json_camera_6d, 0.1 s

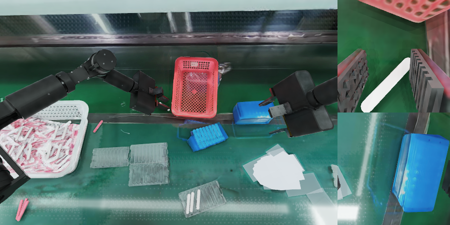R 297 14 562, -23 32 92, -21 -94 28, 80. L -14 -33 733, 73 35 59, 3 85 -53, 32. Camera 619, -4 -53 -84
{"right": {"position": [0.297, 0.014, 0.562], "rotation": [-0.949, 0.128, -0.288, -0.210, -0.938, 0.275], "gripper": 0.080}, "left": {"position": [-0.014, -0.033, 0.733], "rotation": [0.685, -0.403, -0.607, 0.026, 0.846, -0.532], "gripper": 0.032}}

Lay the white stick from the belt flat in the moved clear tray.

{"right": {"position": [0.292, 0.025, 0.565], "rotation": [-0.946, 0.123, -0.299, -0.214, -0.931, 0.295], "gripper": 0.080}, "left": {"position": [-0.017, -0.030, 0.736], "rotation": [0.689, -0.411, -0.598, 0.041, 0.845, -0.533], "gripper": 0.032}}
